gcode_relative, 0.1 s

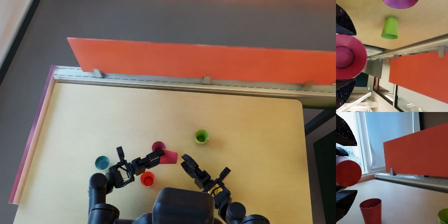R 352 -22 218, 70 70 -12, -16 -1 -99, 78. L 368 80 208, 51 -85 -13, 14 -7 99, 76. Camera 16 43 1495, 41 2 -91, 7 -100 1

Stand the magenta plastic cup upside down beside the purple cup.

T1 G91 G1 X0.5 Y1.8 Z-0.1 A0.9 B0.1 C0.1 S77.3
T2 G91 G1 X-0.2 Y-0.1 Z1.3 A-1.3 B0.8 C0.4 S62.0
